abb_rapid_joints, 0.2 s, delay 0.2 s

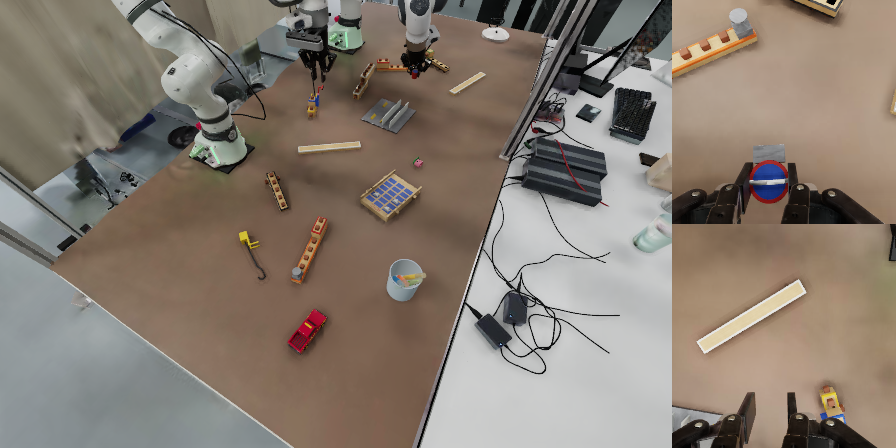R joints 10 -31 34 -148 20 120 114, 269 -240 261, 0 0 -100, -99 -11 0, 31. L joints -33 29 -7 -105 24 114 -144, 488 238 104, -2 43 -90, 100 2 -1, 32. Camera 850 -1135 850, -29 50 -82, 87 49 -1
T_ROB_R: MoveAbsJ [10.1,-31.4,34.4,-147.7,20.4,119.8,114.4], vmax, fine, tool0;
T_ROB_R: g_MoveTo 31.3;
T_ROB_L: MoveAbsJ [-32.9,29.5,-7.2,-105.1,23.8,114.0,-143.7], vmax, fine, tool0;
T_ROB_L: g_MoveTo 32.2;

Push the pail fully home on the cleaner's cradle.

T_ROB_R: g_MoveTo 31.5;
T_ROB_L: MoveAbsJ [-33.1,29.9,-6.7,-104.6,23.8,113.9,-143.6], vmax, fine, tool0;
T_ROB_L: g_MoveTo 0.0;
